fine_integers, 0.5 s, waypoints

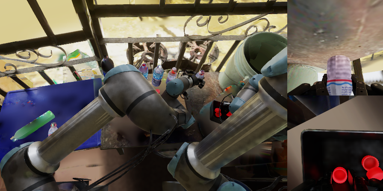R 391 -542 32, -4 -11 -99, 36 93 -12, 35. L 622 -400 59, 53 -70 -47, 80 60 1, 46. Camera 78 8 867, 46 -6 -89, -4 -100 5
39062,-54237,3152,-5665,-30627,1887,3520,62234,-40045,5928,9470,18892,-5566,4590

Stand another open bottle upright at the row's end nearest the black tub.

39068,-54352,2137,-5666,-30620,1883,3477,62197,-39978,4640,9460,18883,-5563,550
